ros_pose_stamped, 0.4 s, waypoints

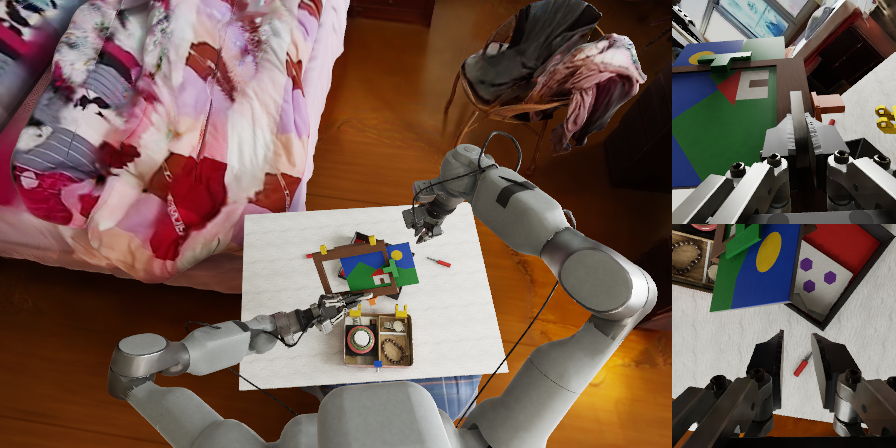R 508 -191 338, -4 15 -99, 99 15 -2, 21. L 402 -38 198, 31 -95 3, -66 -24 -71, 8. Camera 49 49 1391, 44 -2 -90, -6 -100 -1
right_pose: {position: {x: 0.5081, y: -0.1908, z: 0.3382}, orientation: {x: -0.652, y: -0.754, z: -0.041, w: 0.065}}
right_gripper: {position: 0.0213}
left_pose: {position: {x: 0.4016, y: -0.0380, z: 0.1980}, orientation: {x: 0.360, y: -0.594, z: 0.700, w: 0.167}}
left_gripper: {position: 0.0080}

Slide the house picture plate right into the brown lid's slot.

right_pose: {position: {x: 0.5081, y: -0.1909, z: 0.3378}, orientation: {x: -0.652, y: -0.754, z: -0.041, w: 0.065}}
right_gripper: {position: 0.0224}
left_pose: {position: {x: 0.3660, y: -0.0448, z: 0.2134}, orientation: {x: 0.417, y: -0.511, z: 0.662, w: 0.357}}
left_gripper: {position: 0.0000}
